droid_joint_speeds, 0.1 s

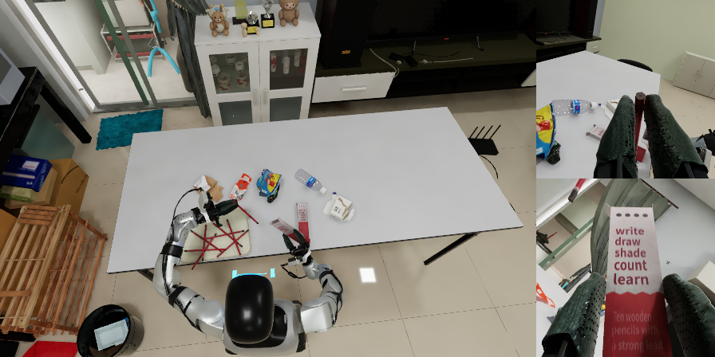R joints -24 -28 45 53 -43 -59 -72, 314 -109 140, 68 50 54, 2 -74 67, 42. L joints -73 71 -55 20 -93 20 -54, 361 91 315, 35 -94 5, -91 -33 24, 6. Camera -101 -13 1185, 54 -2 -84, -3 -100 0

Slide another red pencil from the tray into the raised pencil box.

[-0.14, -0.04, 0.07, 0.22, -0.17, -0.26, -0.20, 1.00, 0.63, -0.12, 0.79, -0.75, -0.75, -0.05, 1.42, 1.00]
